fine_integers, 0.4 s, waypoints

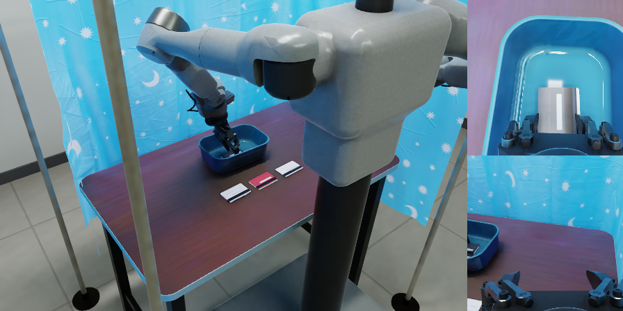R 297 -333 221, 79 22 -58, 27 -96 0, 89. L 478 8 22, 2 -34 -94, -100 -6 0, 53. Camera -535 718 865, 67 -47 -57, -58 -82 0
29678,-33280,22090,-26606,-3669,-13744,8940,47835,824,2153,20908,-19766,3693,5284

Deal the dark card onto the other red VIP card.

29678,-33280,22090,-26606,-3669,-13744,8940,46531,826,7221,20883,-19767,3673,4602
